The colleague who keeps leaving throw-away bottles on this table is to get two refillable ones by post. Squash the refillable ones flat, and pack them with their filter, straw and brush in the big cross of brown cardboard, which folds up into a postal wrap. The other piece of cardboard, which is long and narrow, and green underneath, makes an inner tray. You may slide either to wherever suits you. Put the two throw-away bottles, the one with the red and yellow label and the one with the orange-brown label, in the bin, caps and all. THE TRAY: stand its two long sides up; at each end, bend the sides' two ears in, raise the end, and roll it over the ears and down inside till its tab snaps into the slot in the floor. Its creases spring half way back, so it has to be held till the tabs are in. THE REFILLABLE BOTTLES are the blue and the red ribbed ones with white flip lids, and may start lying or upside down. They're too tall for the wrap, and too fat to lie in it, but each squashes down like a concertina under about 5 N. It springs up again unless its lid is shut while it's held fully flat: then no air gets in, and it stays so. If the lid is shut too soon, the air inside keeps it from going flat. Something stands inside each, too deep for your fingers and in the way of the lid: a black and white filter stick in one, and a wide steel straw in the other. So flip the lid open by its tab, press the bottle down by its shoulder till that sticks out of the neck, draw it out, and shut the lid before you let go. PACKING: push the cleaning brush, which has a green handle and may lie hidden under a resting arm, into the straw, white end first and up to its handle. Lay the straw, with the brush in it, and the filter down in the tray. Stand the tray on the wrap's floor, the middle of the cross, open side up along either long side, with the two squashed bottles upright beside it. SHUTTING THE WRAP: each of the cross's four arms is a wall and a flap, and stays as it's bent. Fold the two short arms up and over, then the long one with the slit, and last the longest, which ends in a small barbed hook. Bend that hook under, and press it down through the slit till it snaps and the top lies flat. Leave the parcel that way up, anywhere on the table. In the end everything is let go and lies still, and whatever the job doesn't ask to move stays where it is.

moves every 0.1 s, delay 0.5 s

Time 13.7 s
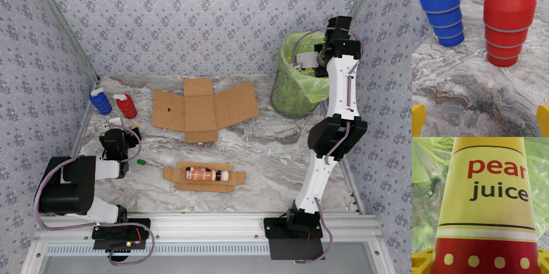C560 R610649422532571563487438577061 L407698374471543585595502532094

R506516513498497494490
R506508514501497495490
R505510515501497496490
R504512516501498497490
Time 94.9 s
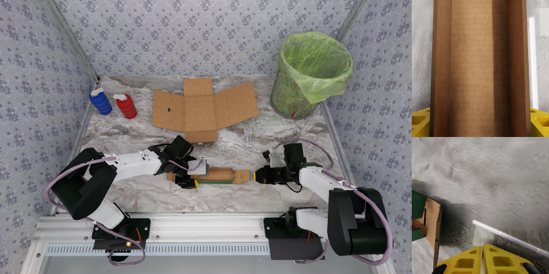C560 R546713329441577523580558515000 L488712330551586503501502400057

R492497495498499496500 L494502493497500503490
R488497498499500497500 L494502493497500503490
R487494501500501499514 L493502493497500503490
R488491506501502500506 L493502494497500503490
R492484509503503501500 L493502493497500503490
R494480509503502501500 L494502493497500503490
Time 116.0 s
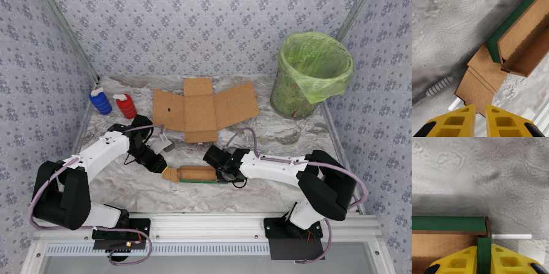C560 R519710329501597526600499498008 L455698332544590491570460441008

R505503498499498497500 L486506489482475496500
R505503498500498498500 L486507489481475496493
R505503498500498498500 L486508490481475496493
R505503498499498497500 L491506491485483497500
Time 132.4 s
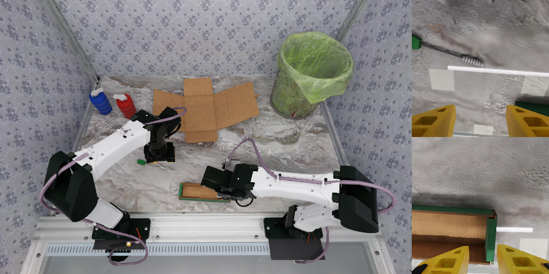C560 R518697311499596527600501499023 L454689337494600503599506510042

R502505499 L478490536519492508500
R502505499 L476489538521491508508
R502504499 L474488542523491509508
R502503499 L470486548526489510511
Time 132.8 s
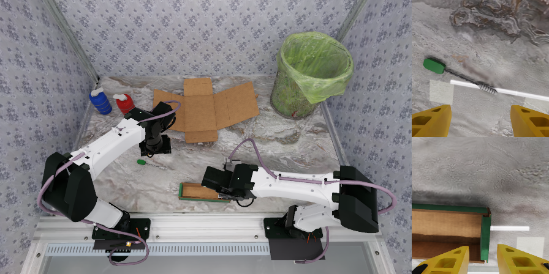C560 R519697311501596527600499499023 L449688346488598516598509518053

R502502499 L467484552528488510508
R502502499 L468483554529488511511
R501502499 L469483555529488511508
L470483556529488512511
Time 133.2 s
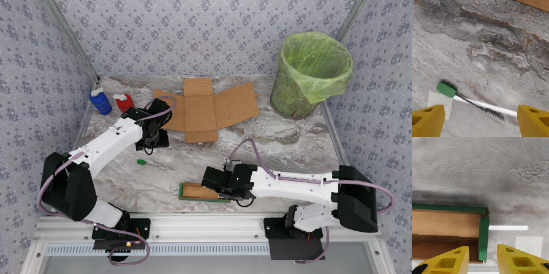C560 R520698311502596526600498499023 L444688354481594528596511527065

L470486557529488513508
L469491557527487514511
L469493555526487514507
L476491543521490512500
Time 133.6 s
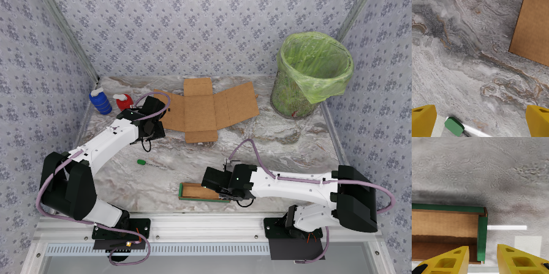C560 R520698310503597526600497499023 L435686366472585545591510540079

L478490538520490511500
L479489535519491510500
L479492533518490510500
L481494526514491509500
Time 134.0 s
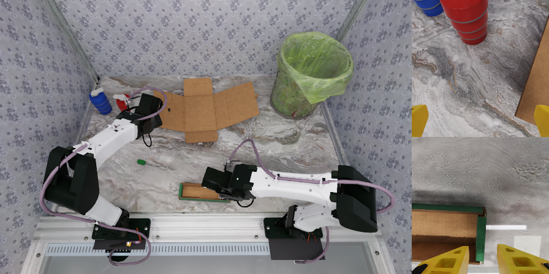C560 R520698310503597526600497500023 L428686380460571558586507551093

L483494522513492509500
L484494519512492508500
L483495517511492508500
L483497515510492507500
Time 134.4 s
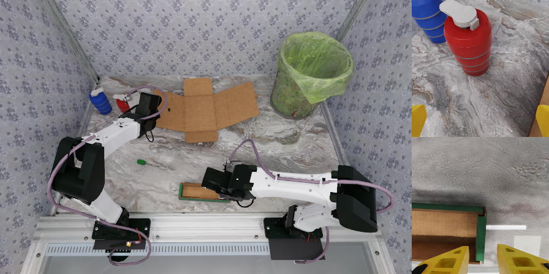C560 R520698310503597526600497500023 L424686389452559565582504557093

L484498513509492507500
L485498513509493507500
L485498512509493507500
L486498510507493507500
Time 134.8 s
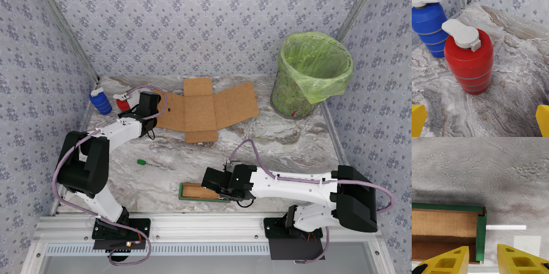C560 R520698310503597526600497500023 L422685394448551568580501560093

L488498508506494506500
L490497506505495505500
L491497505504495504500
L491498504503495504500
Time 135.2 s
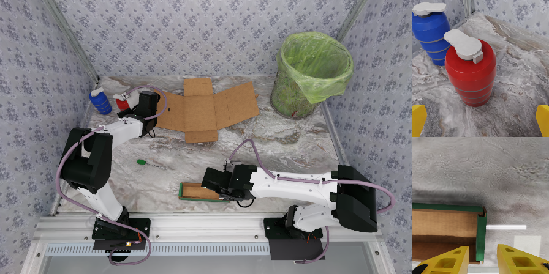C560 R520698310503597526600497500023 L419686397444546569578500563093

L491499503503495504500
L493499503503496504500
L495497503502497503500
L498497502
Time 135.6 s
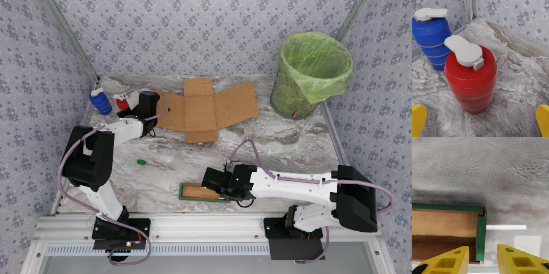C560 R520698310503597526600497500023 L419685398443544570577499564093

L499498501
L500498502
L501499502
L501499502
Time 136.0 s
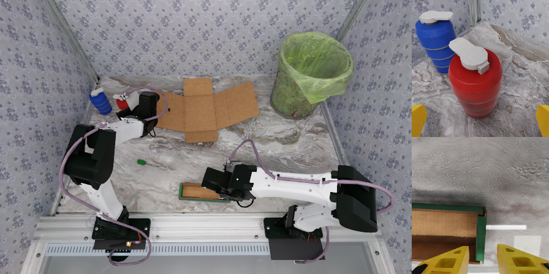C560 R520698310503597526600497500023 L417686398439540568575501566093

L501499502
L501498502
L501498502
L501498501
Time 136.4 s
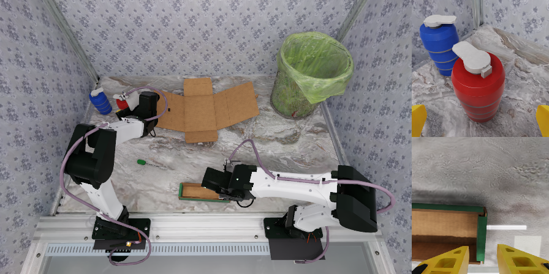C560 R520698310503597526600497500023 L416685398438539568574501567093

hold
hold
hold
L491507506
L482513512500501499500
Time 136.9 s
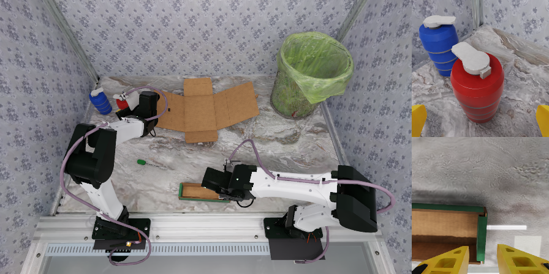C560 R520698310503597526600497500023 L416685399438539568574501567093

L483514512
L487513516501503498500
L495508518502504498500
L497506520502505498500
L498505519503505498500
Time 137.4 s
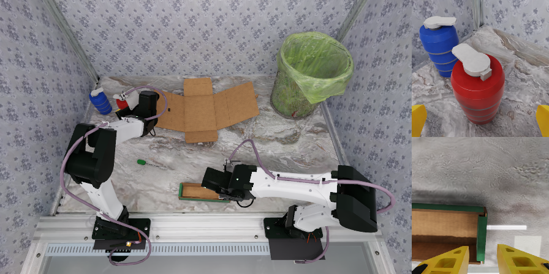C560 R520698310503597526600497500023 L413686400437539567573502568093

L498503515503504498500
L499502513503504498500
L501501512502504498500
L501501512502504498500
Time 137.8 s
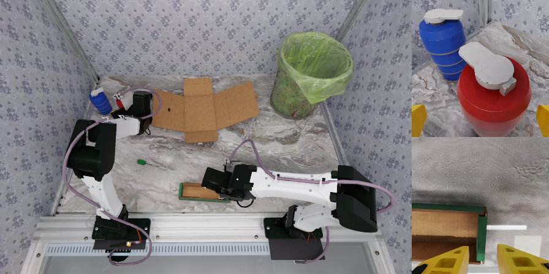C560 R520698310503597526600497500023 L408691403436541565572503569093

L500502512502503499500
L500503512502503499500
L501503510502503499500
L502501508502504498500
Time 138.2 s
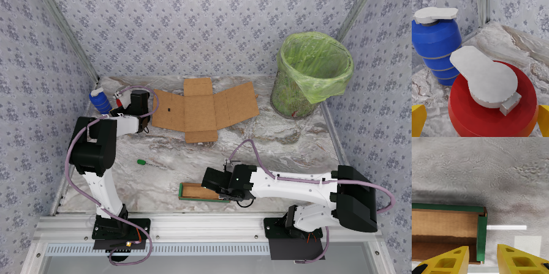C560 R520698310503597526600497500023 L405693406436541566573502569093

L504499506502504498500
L504498506503503498484
L505498506503503498484
L505498506503503498492
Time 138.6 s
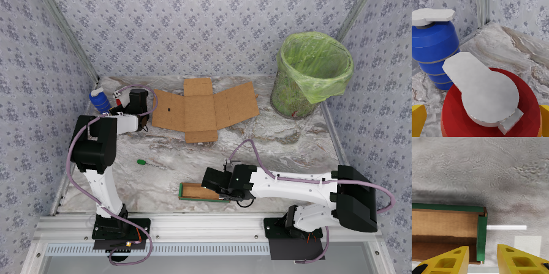C560 R520698310503597526600497500023 L404694408436541565572503569093

L504499504502502499500
L503500503
L502501502
L502501501500501500483
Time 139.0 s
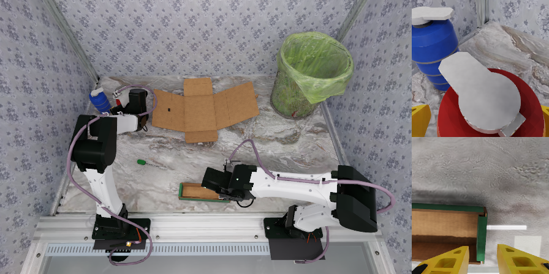C560 R520698310503597526600497500023 L404694408437541566573502568078

L501501500500501500483
L501500500500500500491
L501500500500500500491
L501500500500500500491
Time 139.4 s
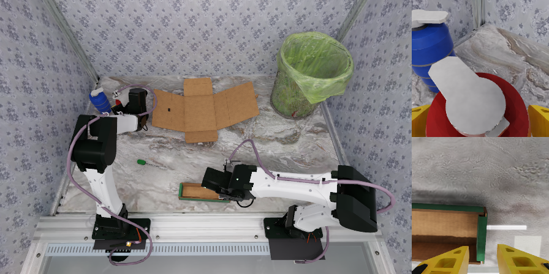C560 R520698310503597526600497500023 L405693410438540568574500567078

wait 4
R500497504502494503500 L502485500499503500490
R499495508503488507500 L505470499497505499490
R499493509504487508500 L506466499497506499490
R495486513506483512500 L513459496494513499490
R492484515508480515500 L517451494494518499490
R491484516510477516495 L522444492495522498490
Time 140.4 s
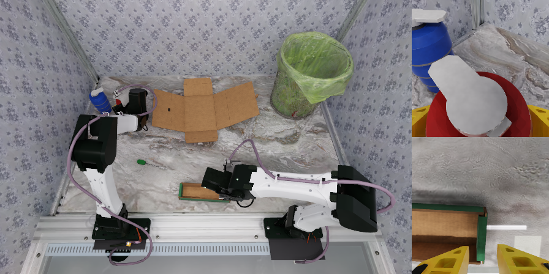C560 R520699310503596526600497500023 L405694410439540568574500567071

R489484516510475517495 L525441490496524497490
R485484516511473517494 L527444486497525497490
R482484516511472518500 L529448483496526497490
R480484516512471519500 L532453478497527497490
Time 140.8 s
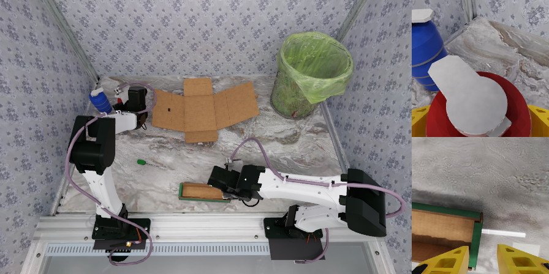C560 R522698313494595531599502512023 L408692409447548570581505558071

R478483517512471520500 L535455474498528496490
R478483512510476517500 L526462479501521497490
R477481512510476518495 L528466476502520496490
R476480513511475520495 L531472472502521496490
